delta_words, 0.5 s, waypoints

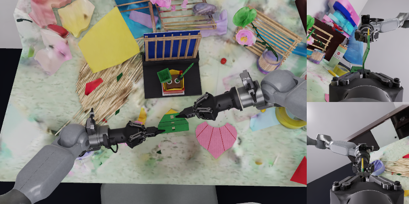R 75 1055 268, -93 30 -22, -4 50 86, 2. L 30 1125 238, 99 -8 11, 6 -51 -86, 2. Camera 1326, 0 96 28, 100 0 0

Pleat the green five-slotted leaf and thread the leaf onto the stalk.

R right 3 down 8 near 27 tipaway 0 close 2 L right 0 close 2
